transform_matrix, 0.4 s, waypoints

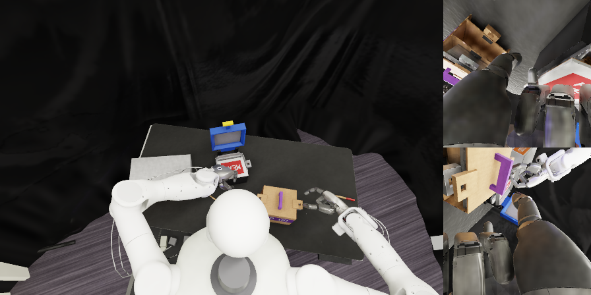R 328 -331 203, 11 85 -51, -86 34 37, 55, tips -47 -66 205, -45 -133 203, -23 -72 106, -6 -78 95, 15 -80 89. L 432 -15 107, -14 -35 -93, 97 -25 -5, 20, tips -43 84 197, -41 115 198, -18 76 104, 0 81 93, 21 83 87. Camera 10 32 1243, 48 1 -88, 2 -100 0
right matrix: -0.489 -0.865 0.114 0.328 -0.395 0.337 0.855 -0.331 -0.777 0.373 -0.507 0.203; gripper: 0.055; thumb: -0.047 -0.066 0.205; index: -0.045 -0.133 0.203; middle: -0.023 -0.072 0.106; ring: -0.006 -0.078 0.095; little: 0.015 -0.080 0.089
left matrix: 0.220 0.966 -0.136 0.432 0.902 -0.255 -0.348 -0.015 -0.371 -0.046 -0.928 0.107; gripper: 0.020; thumb: -0.043 0.084 0.197; index: -0.041 0.115 0.198; middle: -0.018 0.076 0.104; ring: 0.000 0.081 0.093; little: 0.021 0.083 0.087

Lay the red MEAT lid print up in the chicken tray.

right matrix: -0.183 -0.980 0.082 0.322 -0.748 0.193 0.635 -0.349 -0.638 0.055 -0.768 0.175; gripper: 0.057
left matrix: 0.224 0.965 -0.134 0.452 0.901 -0.257 -0.349 -0.012 -0.372 -0.043 -0.927 0.106
